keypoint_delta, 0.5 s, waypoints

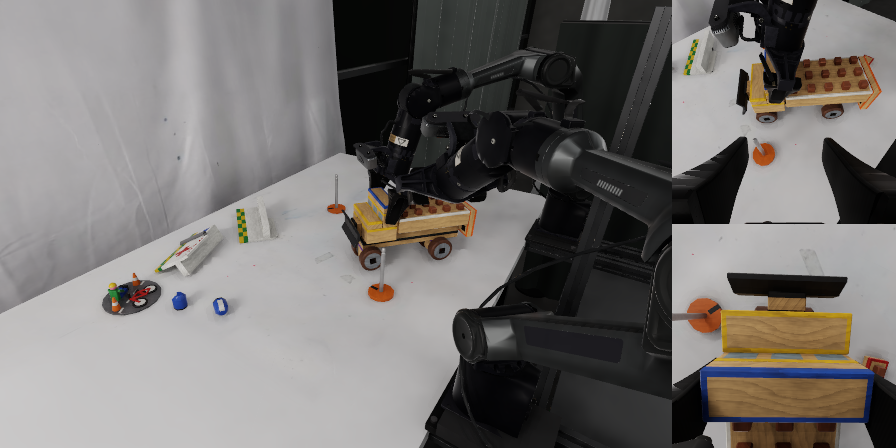R 96 366 765, -24 97 -8, -26 1 97, 95. L 154 264 597, -17 64 75, 98 4 19, 62. Camera 497, 0 47 88, 100 0 0

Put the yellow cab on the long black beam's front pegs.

R500502502488501540509500461 L500500500504500501496500499
